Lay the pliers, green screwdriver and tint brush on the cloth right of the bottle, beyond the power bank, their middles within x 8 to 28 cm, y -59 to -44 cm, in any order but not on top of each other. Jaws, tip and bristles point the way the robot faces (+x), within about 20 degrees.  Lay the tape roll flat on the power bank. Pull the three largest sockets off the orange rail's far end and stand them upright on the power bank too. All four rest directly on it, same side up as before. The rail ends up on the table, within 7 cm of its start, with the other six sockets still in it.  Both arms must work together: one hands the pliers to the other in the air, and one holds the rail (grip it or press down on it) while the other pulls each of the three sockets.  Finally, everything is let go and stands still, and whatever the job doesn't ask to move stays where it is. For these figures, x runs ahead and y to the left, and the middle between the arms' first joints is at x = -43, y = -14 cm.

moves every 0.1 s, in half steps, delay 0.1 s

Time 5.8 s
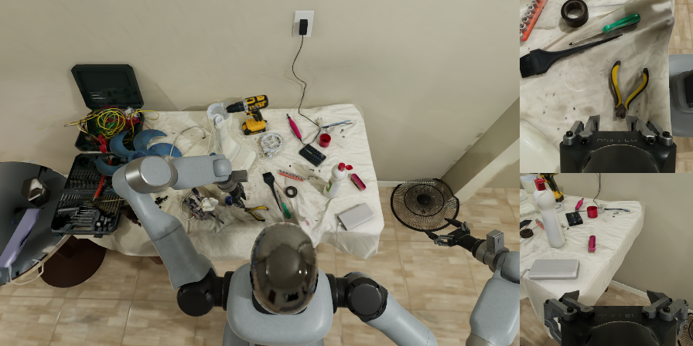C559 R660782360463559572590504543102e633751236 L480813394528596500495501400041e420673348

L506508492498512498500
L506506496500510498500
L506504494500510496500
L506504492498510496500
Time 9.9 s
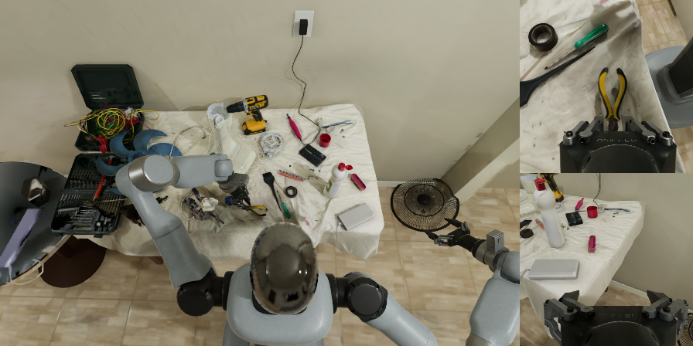C559 R660782360463559572590504543102e633751236 L484813390533594491471501404027e421675350

hold
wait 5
L514496503e504500502
L548488507502502500490e515502511
L592476506e533504522
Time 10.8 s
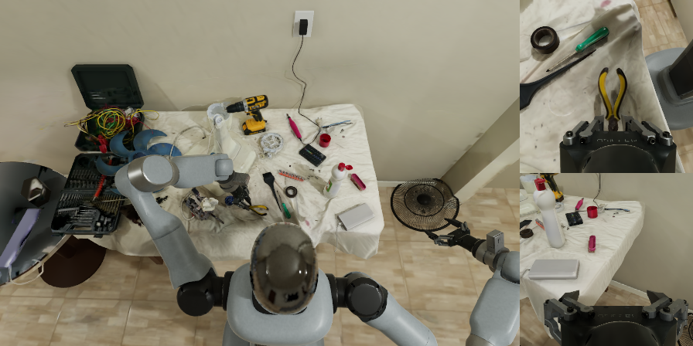C559 R660782360463559572590504543102e633751236 L488812390533594491471501404027e423675351

L630466498504504500490e546506529
L649460483502506500490e554510533
L652458465500506500490e554514533
L639458454498506500490e550516529
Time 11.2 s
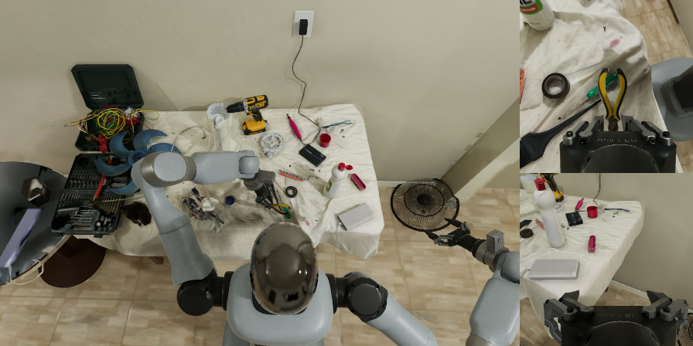C559 R660782360463559572590504543102e633751236 L515804386532594491469501405027e431676356

L613464453498506498490e541514523
L570476468e525508514
L529490490e512504507
L506500500
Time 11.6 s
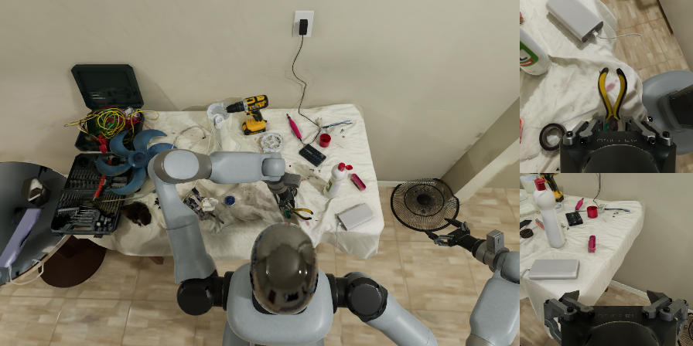C559 R660782360463559572590504543102e633751236 L531799379532594489467501406027e437678359

hold
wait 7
R479502519500494498500e505498508
R416510565500482496500e522494527
R327516612502462494500e541488557
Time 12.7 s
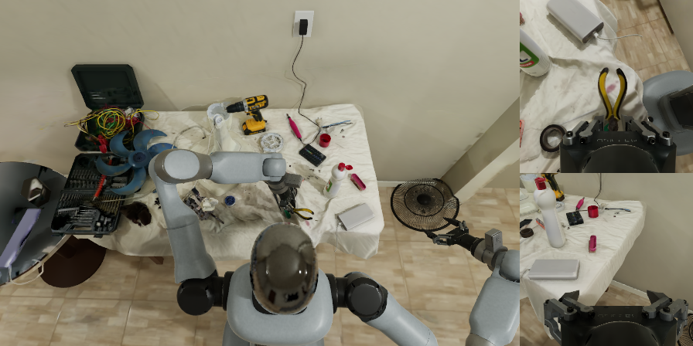C559 R654783365462559571589502546102e636750240 L531799380532594489467501406027e437678359

R238522622502446492500e555480580
R180526594502438494500e558470596
R287518539500460498500e534480560
R286520499498460498500e530476562
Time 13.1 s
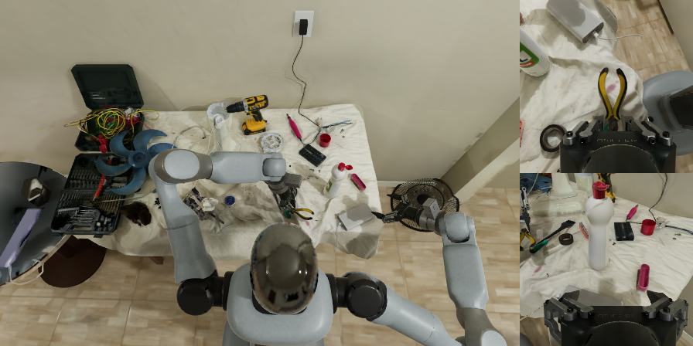C559 R604787383442560555568499574102e644746254 L531799380532594489467501406027e437678359

R241524472498454498500e537464582
R300514462498460500500e526470562
R343516440496468500500e517474549
R348516433496472500500e517470553
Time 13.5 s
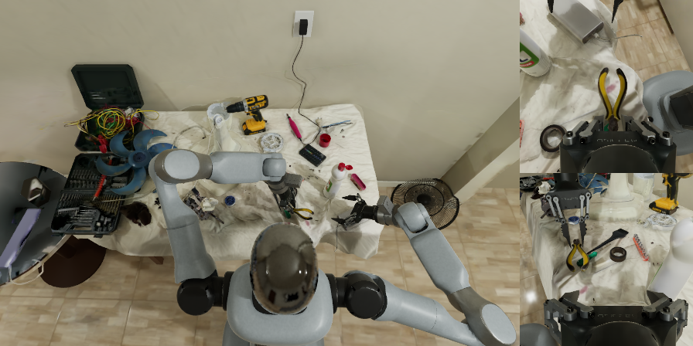C559 R567791379431561540549499587102e649740265 L531799380532594489467501406027e437678359

R368510426496474500500e513472543
R448504465498488500500e505488516
R489504489
hold
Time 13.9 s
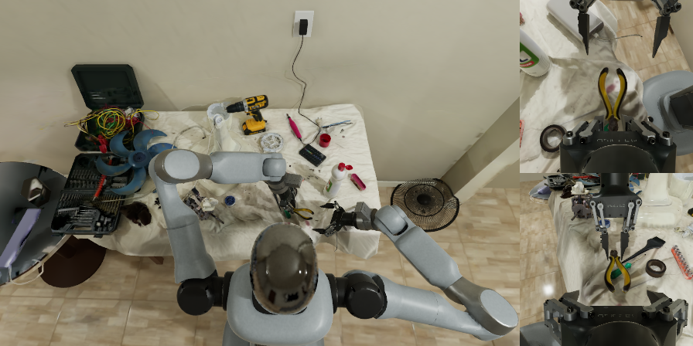C559 R550792370427561530539500592102e651737271 L531799380532594489467501406027e437678359

hold
hold
hold
R487508509500498496486
R479514517498496494486
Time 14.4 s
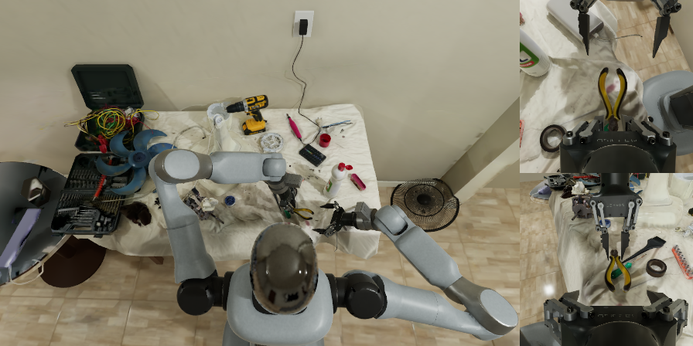C559 R550793371428562530539500592099e652735274 L531799380532594489467501406027e437678359

R477514517498496494490
R487510511
R490510507498498498487
R490510507498498498487
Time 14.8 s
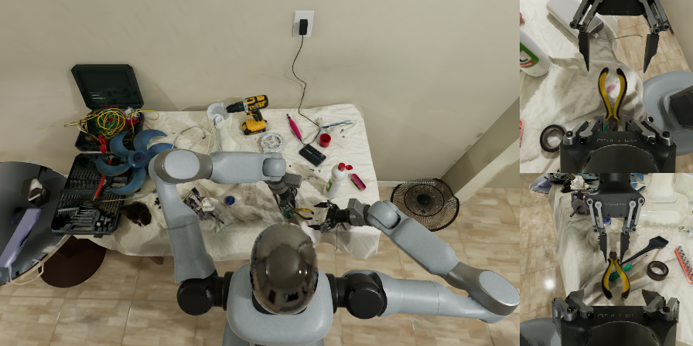C559 R546795374429564528536500593085e653729283 L531799380532594489467501406027e437678359

R492512507498498496490
R492510505
R492508507498498498500
R492508505
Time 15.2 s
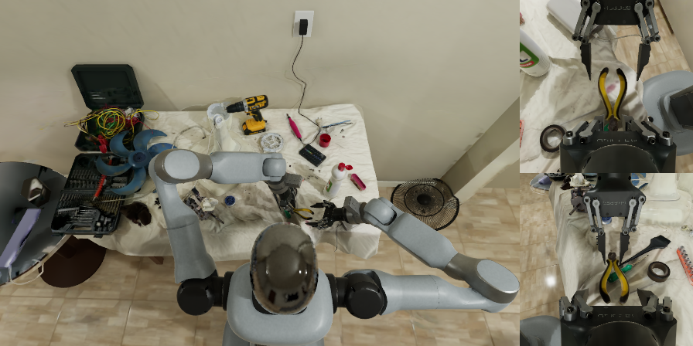C559 R544796375429566526535500594076e653725289 L531799380532594489467501406027e437678359

R494508508498498498500
R496506504
R498504504500500498460
R500502502500500500460
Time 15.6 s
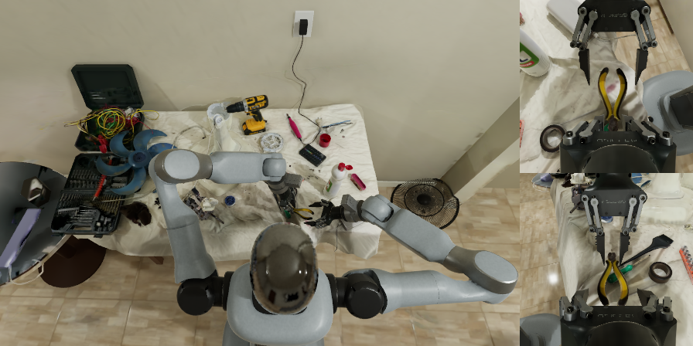C559 R543797376430567526534500594065e653722293 L531799380532594489467501406027e437678359

R498500498500500500460
R500500498500500500460
R500500498500500500460
R500500500500500500460
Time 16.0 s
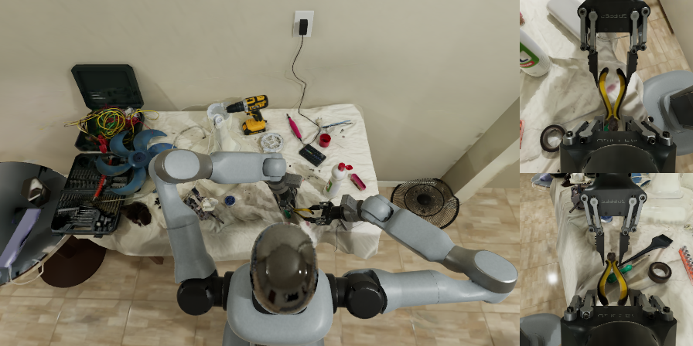C559 R543797376430567526534500594047e653722293 L531799380532594489467501406027e437678359

R500500500
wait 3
L500500500498500500516
L500500500498500500516
L500500500500500500514
L500500498500500500505
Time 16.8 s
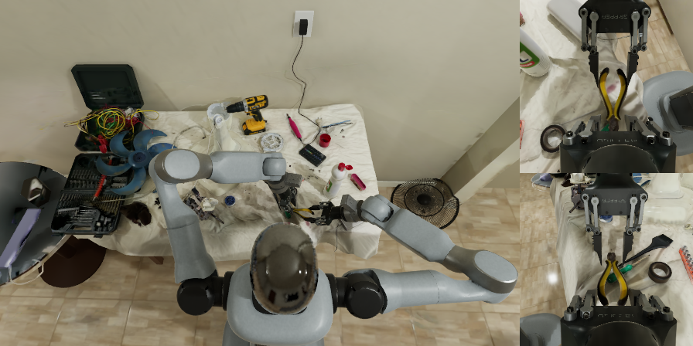C559 R543797376430567525534500594047e653722293 L531799380532594489467500406041e437678359

hold
hold
hold
L488486503
L477470509
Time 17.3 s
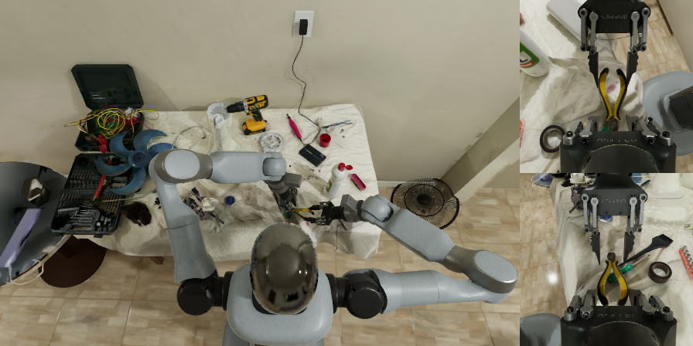C559 R543797376430567525534500594047e653722293 L530798379532594489466500406042e436678359

L473464514
L475466512
L484480507e495482484
L494494504e505488490
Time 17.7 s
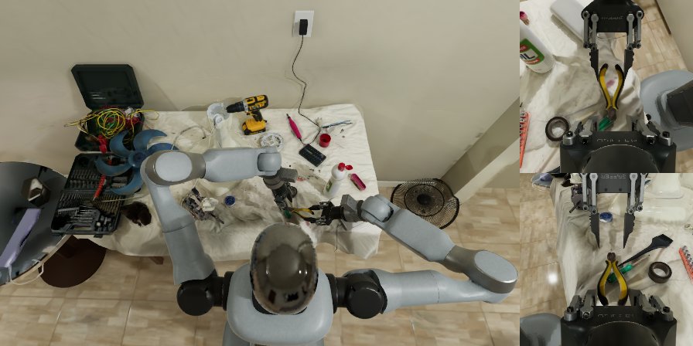C559 R543797376430567525534500594047e653722293 L526792382533594489467500406042e433675356

hold
hold
L491498511500496498500e490500497
L464490538502484494500e457506487
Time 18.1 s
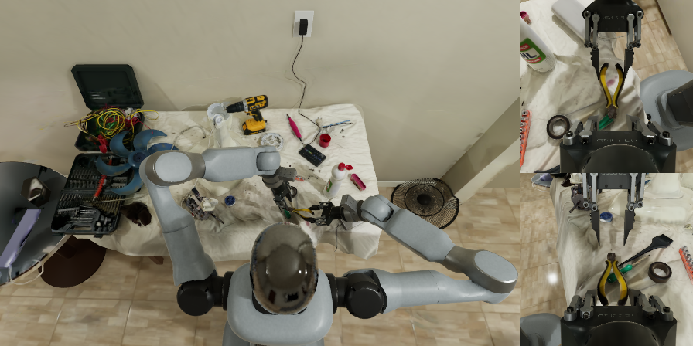C559 R543797376430567525534500594047e653722293 L525792382533594489467500406042e429675353

L425482572503468488500e412514473
L392480590503456484500e381524455
L372484588501448480500e367536440
L363492576499446478500e364548428
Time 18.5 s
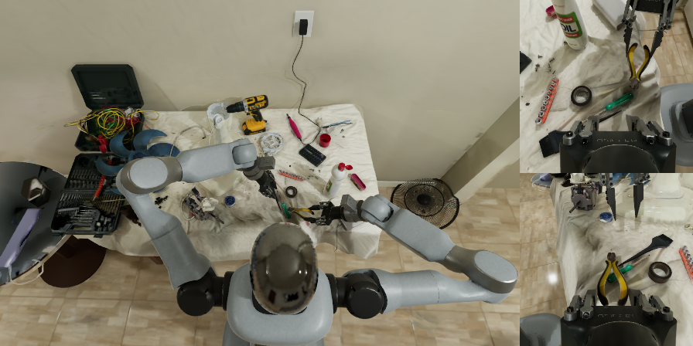C559 R543797376430567525534500594047e653722293 L506788399545590502496505400042e412679346

L366504558497448478500e374558424
L386512537497456480500e396560427
L413514519497466484500e424552437
L447512507497480490500e456532461
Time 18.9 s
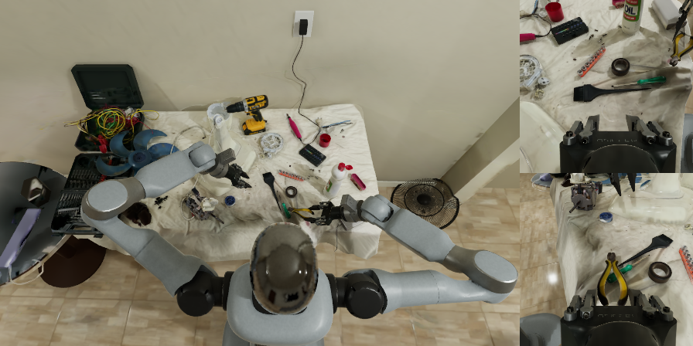C559 R543797376430567525534500594047e653722293 L483790408554583517528501404042e391689334

L482504501498492496500e483514483
hold
hold
hold
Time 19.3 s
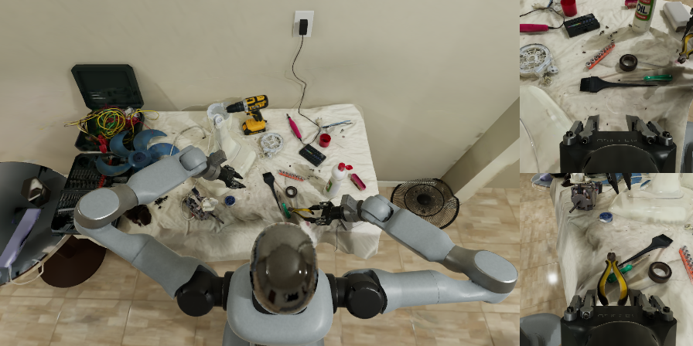C559 R543797376430567525534500594047e653723291 L480790408554582518532500405042e387692330

hold
R526504502500508500490
R552506503500514502490
R564506502500518504490
R568506504502520504490
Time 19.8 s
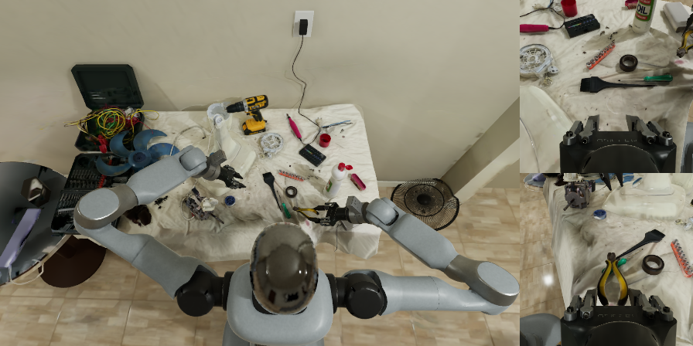C559 R551798376432566531541500591047e652730282 L480790408554582518532500405042e387692330

R568504506502520504490
R570502506502520504490
R572500508500522502490
R572502506500522502490
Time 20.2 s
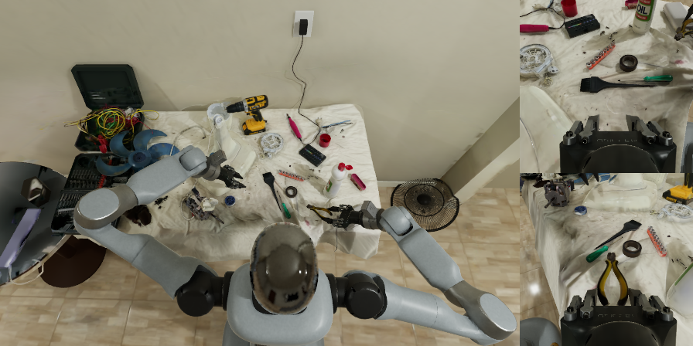C559 R565799377436565541553500585047e649741265 L480790408554582518532500405042e387692330

R570498506500522502490
R572498506498524500490
R569494510498524498490e483504459
R567494512498526498490e486494465
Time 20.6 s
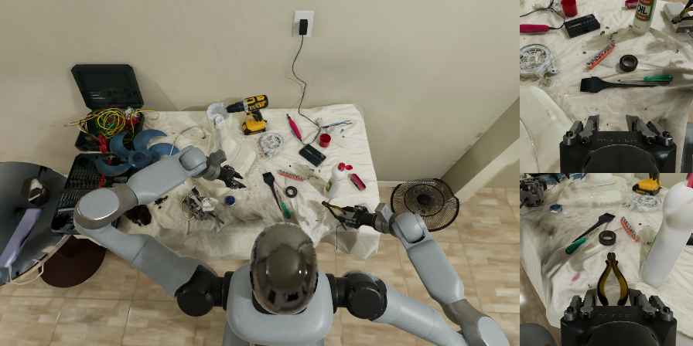C559 R579798379443565550566500575047e645747255 L480790408554582518532500405042e387692330

R567496518498526498490
R563494520498526498490
R562494532496528498490
R558492540496530498490e509480509
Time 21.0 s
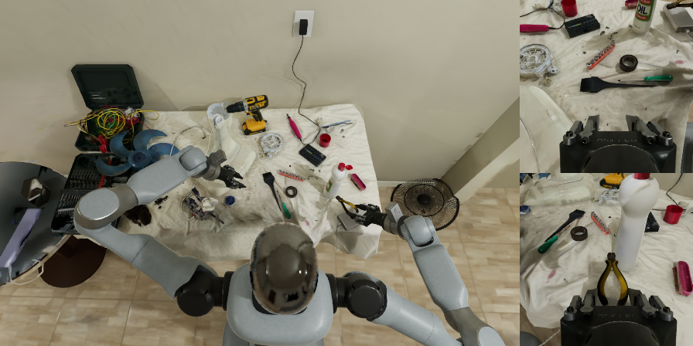C559 R593797383455567559579500561047e644746252 L480790408554582518532500405042e387692330

R549494547498528498490e519466523
R543504547496524496490
R537508552496522496490
R530508560496522498490
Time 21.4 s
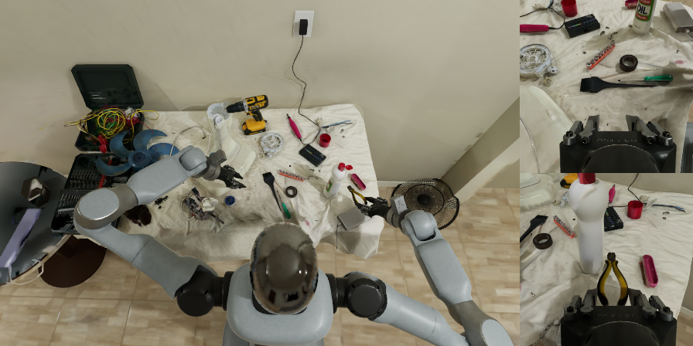C559 R602797394468568566590500544047e647742258 L480790408554582518532500405042e387692330

R522512561496520500490e526458564
R520514563498518500490e526450570
R518520561498516498490
R518522563498516498490
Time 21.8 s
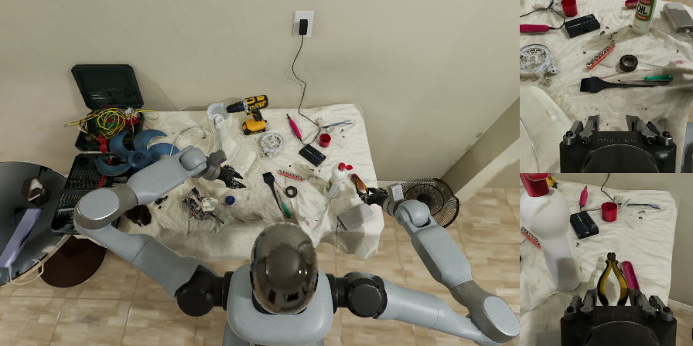C559 R606798407477569569595500531047e651735271 L480790408554582518532500405042e387692330

R514526563498514498490
R512526563498512498490
R510528561500512500490
R512528561500512498490
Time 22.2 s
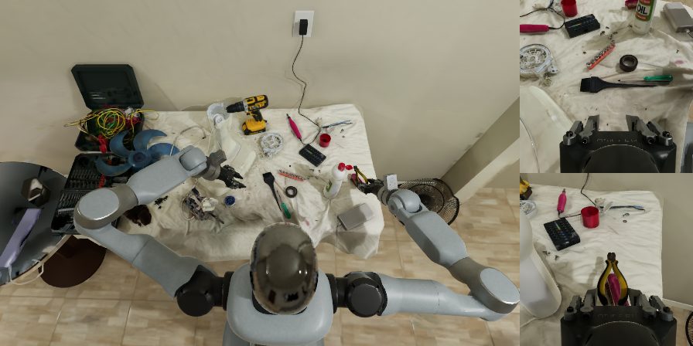C559 R608802421484568571598501521047e653727286 L480790408554582518532500405042e387692330

R512532561498512498490
R510528563500512498490
R510530563500512498490
R508532561500510500490
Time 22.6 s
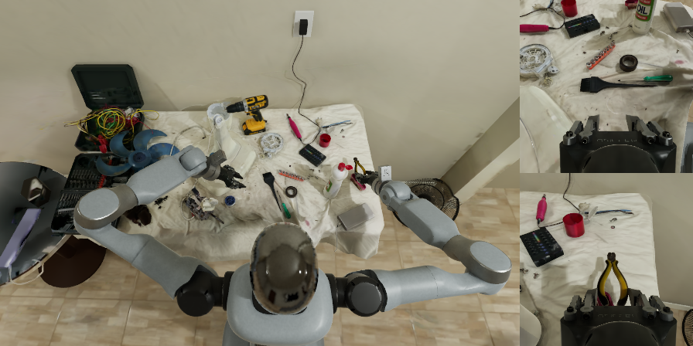C559 R610806433491568573599500512047e651722302 L480790408554582518532500405042e387692330

R508532561502510498490
R510530559502510498490
R504538540500506500490
R507544524
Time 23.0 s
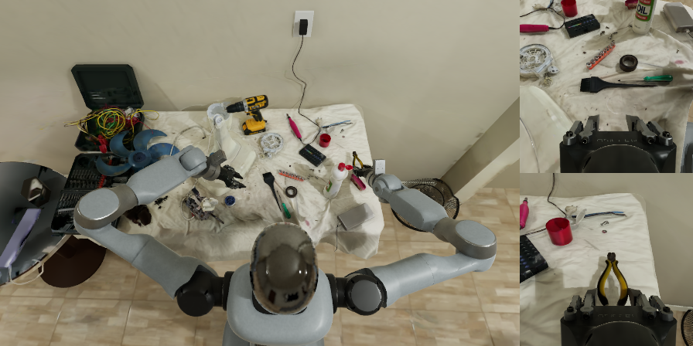C559 R611812445495567574600501507047e648721315 L480790408554582518532500405042e387692330

R506542506
R502534500
R500522498498502498540
R500512498498500498540
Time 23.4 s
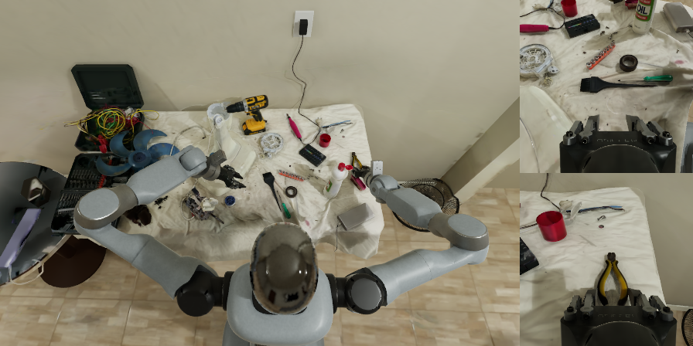C559 R612818446496567574600500505051e647722319 L480790408554582518532500405042e387692330

R498504498500500500535
R500504498500500500516
R500506496
R502506496
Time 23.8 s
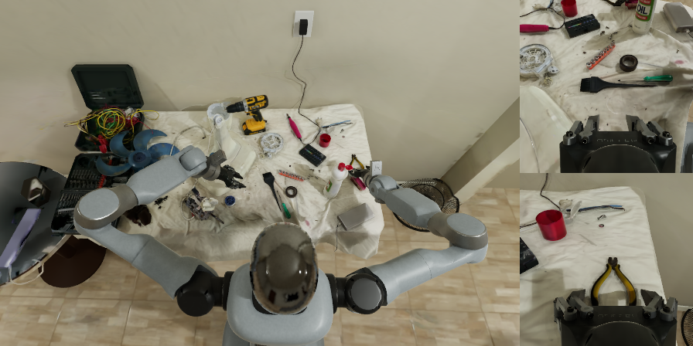C559 R611818446496567574600500506086e646722320 L480790408554582518532500405042e387692330

R500504498
hold
R500472498500500500486
R500440498500500500486
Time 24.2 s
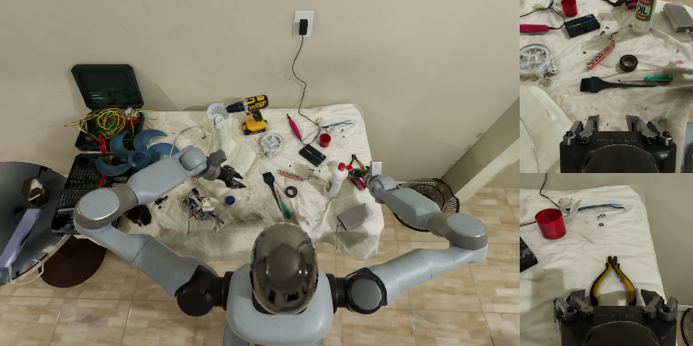C559 R611818445496568573600500506083e647721318 L480790408554582518532500405042e387692330

R500418506502500500460
R498418508502500502460
R498450506502500502465
R500476506504500500483
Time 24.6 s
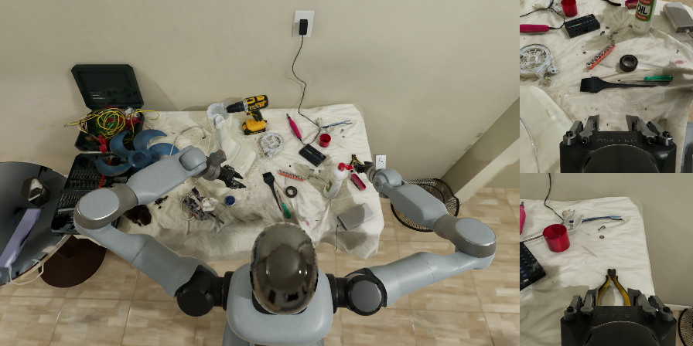C559 R612805445496567574600500506036e648719315 L480790408554582518532500405042e387692330

R500496500500500500493
hold
R500496502
R500494504
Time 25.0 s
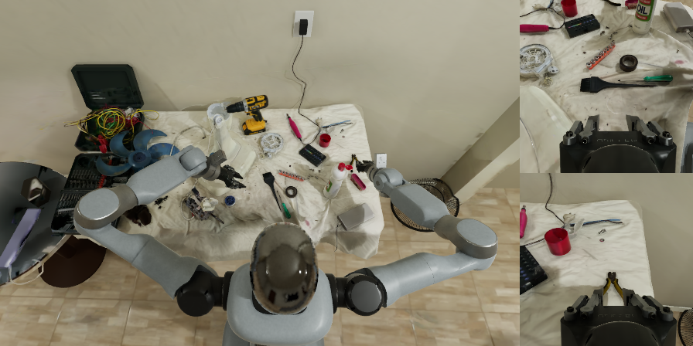C559 R611805445496567574600500506029e648719314 L480790408554582518532500405042e387692330

R500496502
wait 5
R480492507490498499500
R459486514480494499500
R442472526476492497500
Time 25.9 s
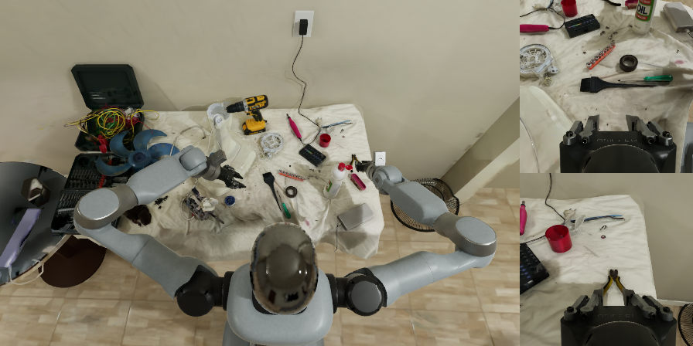C559 R607804446495573568600501507029e646717319 L480790408554582518532500405042e387692330

R440474526474492496500
R436474524476492497500
R441478518478494497500e442438571
R437484510480492495500e436432564
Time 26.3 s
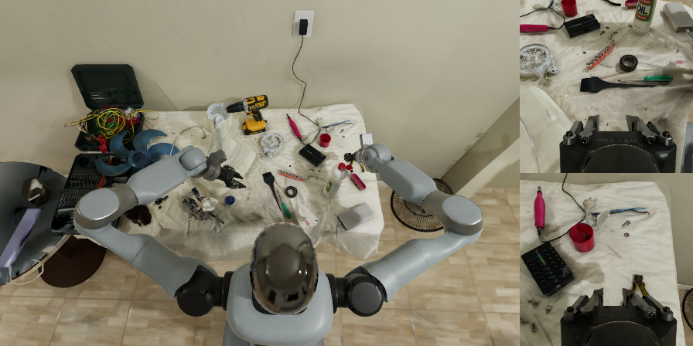C559 R594800449492585552599502512029e637709332 L480790408554582518532500405042e387692330

R439486506482492493500
R438494498484492495500
R438496496486494497500e437448542
R436498490490494497500e436446536
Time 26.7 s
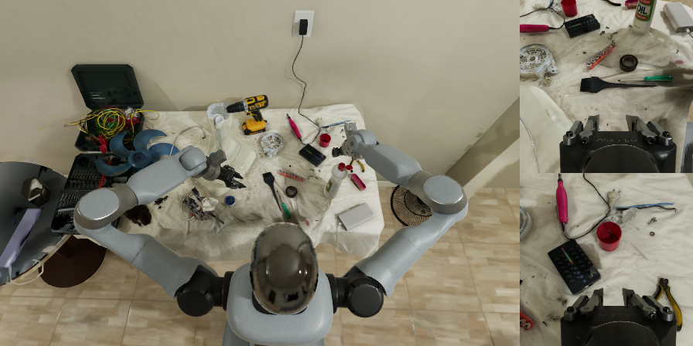C559 R580798449492591541598501517029e626699343 L480790408554582518532500405042e387692330

R438498490492494496500
R437504480492494496500
R437504478494494498500e446462523
R433504476496494500500e443456517
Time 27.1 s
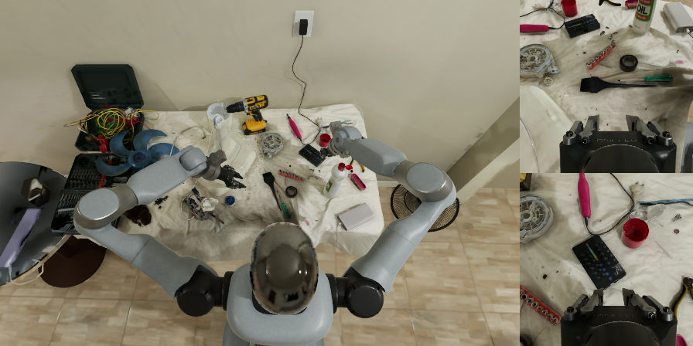C559 R566798446491593536598501521029e615691348 L480790408554582518532500405042e387692330

R441506474496494496500
R440510470498494498500
R438510470
R436510466500496500500e461476508
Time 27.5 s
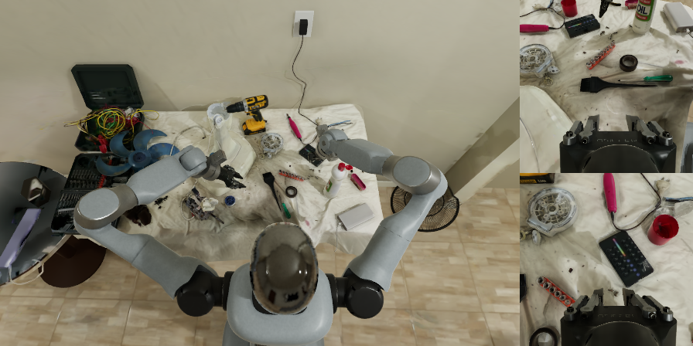C559 R554799441491593535597500524029e607685351 L480790408554582518532500405042e387692330

R436510466e457474507
R440512464502496498500
R444514462502496500500
R438514458502496502500
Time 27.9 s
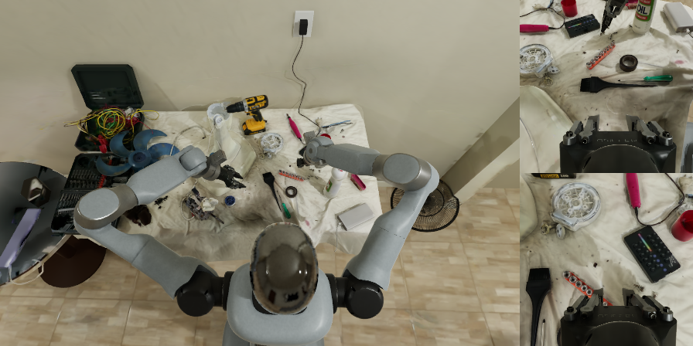C559 R541801434491593536597500526029e601682353 L480790408554582518532500405042e387692330

R440512460504496500500
R438514458504496500500
R439514456506496502500e505524514
R441516456506498502500e513536517
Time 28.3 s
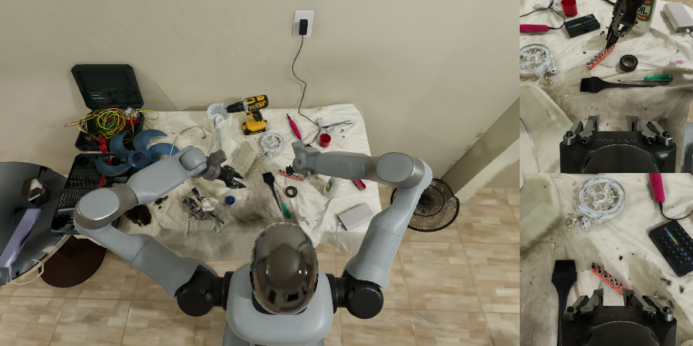C559 R530803428490591540596498528029e597683354 L480790408554582518532500405042e387692330

R441520452504498504500
R462512468
R468512472e511534515
R469512476502500500500e515544519
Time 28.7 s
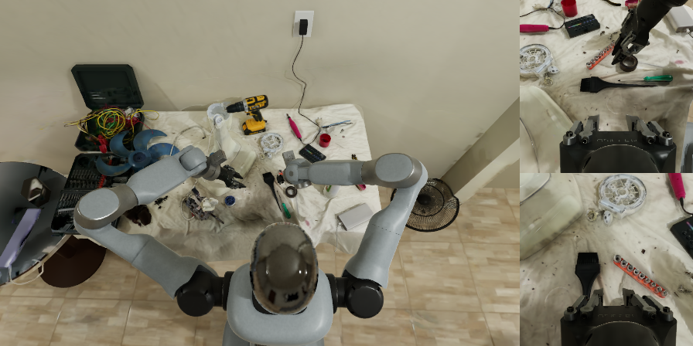C559 R522805421489590542596498528029e598687357 L480790408554582518532500405042e387692330

R462514470502498504500
R475508478
R481506485502500502500e509530511
R483506487e513540513
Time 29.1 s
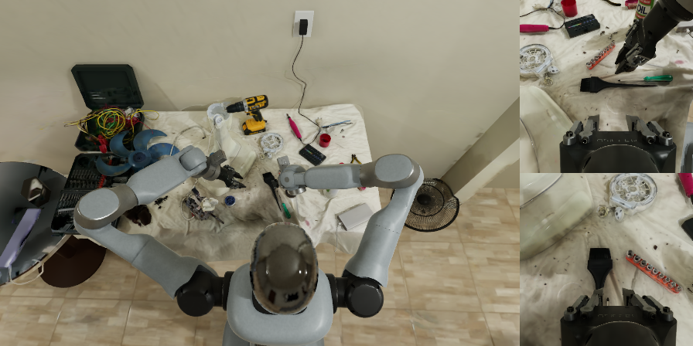C559 R516806418488589544596499529029e599693359 L480790408554582518532500405042e387692330

R483510483
R485506489502500502500
R489506491
R489508487e509534509
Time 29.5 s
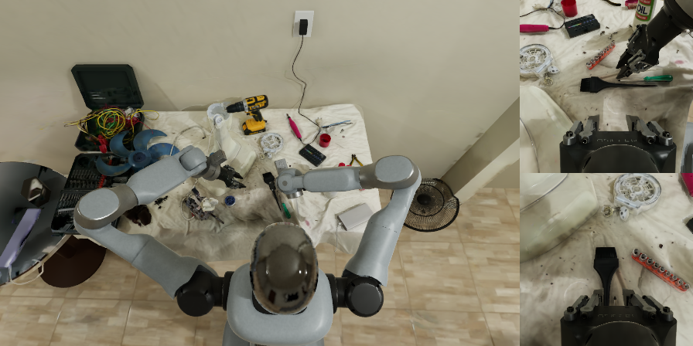C559 R514807415487588545596500528029e600697361 L480790408554582518532500405042e387692330

R491506489e513540509
R489506487500500502500
R491504491
R496504496
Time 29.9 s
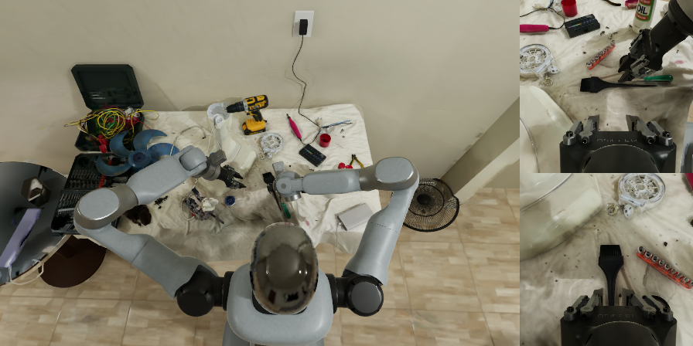C559 R512807414487588545596500528029e601701362 L480790408554582518532500405042e387692330

R498504498e506514502
Re508514502
hold
hold
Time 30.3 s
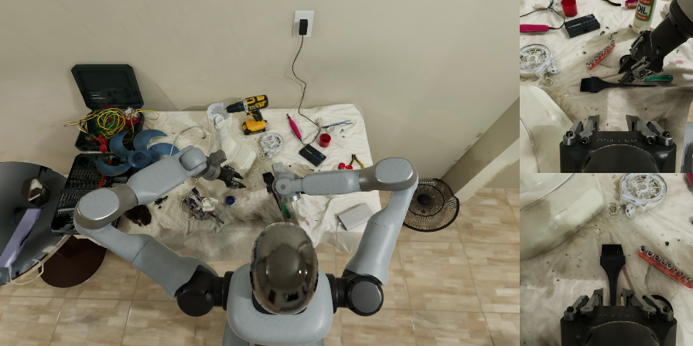C559 R511808414487588545596500529029e601703362 L480790408554582518532500405042e387692330

hold
R500506502
R500510504
R500512506
R500512506e506526504
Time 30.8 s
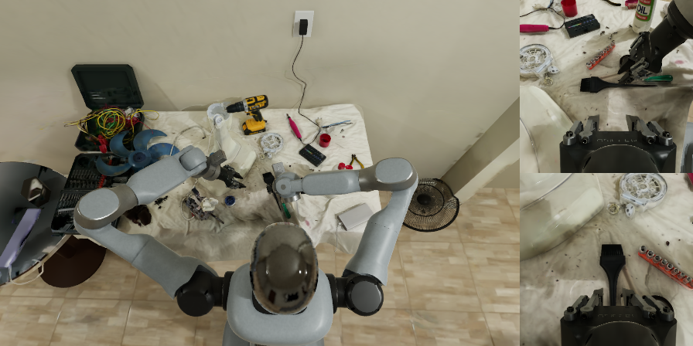C559 R512809414487588545596500529029e602704363 L480790408554582518532500405042e387692330

R498512506e508530506
R498512506
R498510508
R500510508500498500500
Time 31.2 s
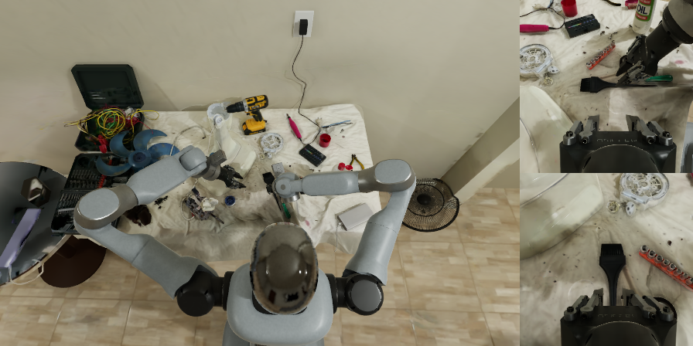C559 R511811416487588545596500528029e602708364 L480790408554582518532500405042e387692330

R498510506
R500512506e504522504
R500510504e504524504
R500510504
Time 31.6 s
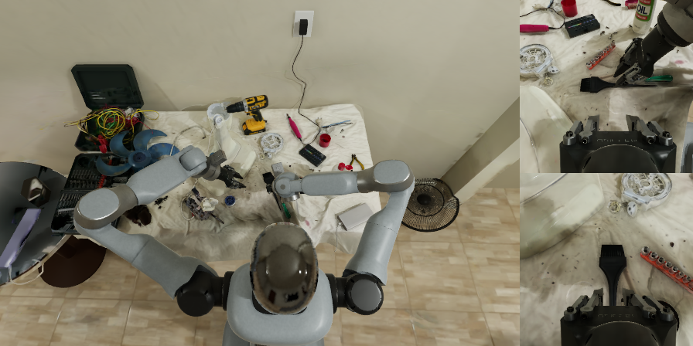C559 R511813416486588545595500530029e602710364 L480790408554582518532500405042e387692330

R500508506
R500510506
R498512506
R498514504
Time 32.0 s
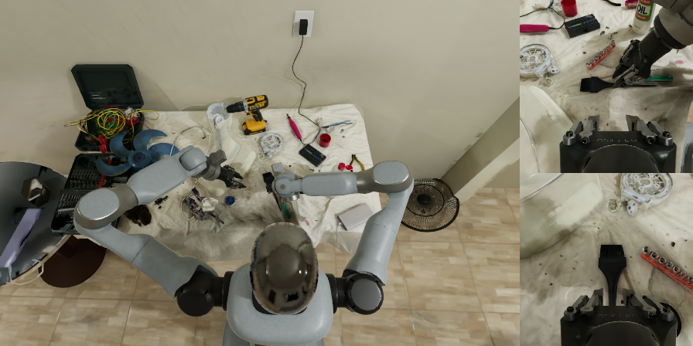C559 R511815418486588545596500529029e602712365 L480790408554582518532500405042e387692330

R498514504
R500510504
R500510504e502518502
R500512502e502518502
